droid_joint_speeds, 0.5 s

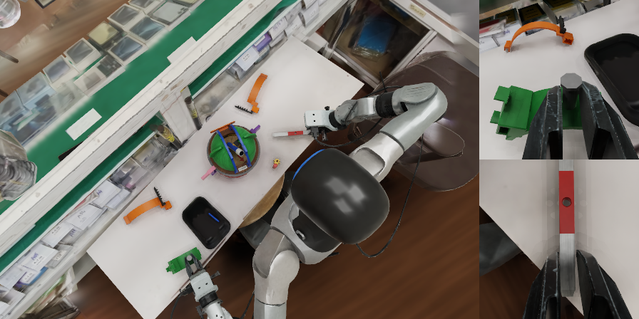R joints 8 -101 39 -27 54 3 13, 161 -223 30, 30 37 -88, 78 -62 1, 11. L joints 53 55 -3 13 -47 -61 -22, 122 311 62, 95 -19 -26, -24 -95 -20, 11. Camera 82 155 919, 18 -16 -97, -67 -74 0

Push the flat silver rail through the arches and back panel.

[-0.01, -0.01, -0.01, 0.00, 0.03, 0.02, 0.03, 1.00, 0.00, 0.00, 0.00, 0.00, 0.00, 0.00, 0.00, 1.00]
